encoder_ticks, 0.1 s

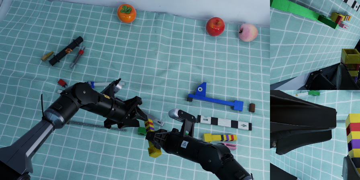R joints 40 76 -49 40 29 14, 227 -16 196, 29 66 -69, 5 -73 -68, 18. L joints -20 89 -65 -53 59 -23, 270 31 205, 4 -73 -68, 38 -62 69, 29. Camera -5 3 1022, 41 6 -91, 15 -99 0
2500,2910,1492,2508,2376,2202,18,1816,3057,1311,1446,2716,1789,29

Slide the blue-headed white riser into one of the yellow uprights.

2500,2910,1492,2508,2376,2202,0,1817,3058,1309,1453,2714,1777,30
